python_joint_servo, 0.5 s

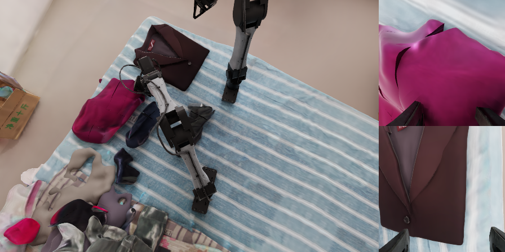R joints -57 105 93 -79 -31 -39, 258 -502 367, 41 31 -86, -22 -88 -42, 69. L joints -48 145 120 -42 -29 44, 447 -97 233, 59 7 -80, -80 -6 -60, 40. Camera 99 181 1073, 6 -20 -98, -96 -29 0
right.servo_j([-0.989, 1.835, 1.617, -1.383, -0.545, -0.673])
right.gripper.move(0.069)
left.servo_j([-0.834, 2.530, 2.101, -0.732, -0.505, 0.761])
left.gripper.move(0.040)

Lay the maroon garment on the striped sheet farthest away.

right.gripper.move(0.070)
left.servo_j([-0.833, 2.530, 2.097, -0.729, -0.510, 0.755])
left.gripper.move(0.070)
